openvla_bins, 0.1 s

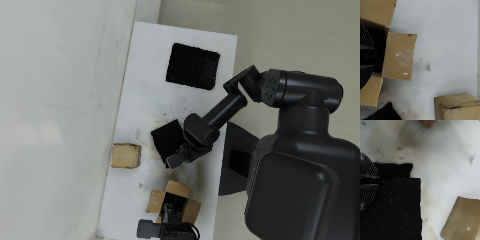R -8 179 1040, -37 27 89, -44 -89 9, 9. L -62 381 873, -26 6 96, 15 -98 10, 22. Camera 1148, 0 -10 -99

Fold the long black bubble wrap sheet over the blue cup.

128 128 128 128 128 128 0 128 128 128 128 128 128 57
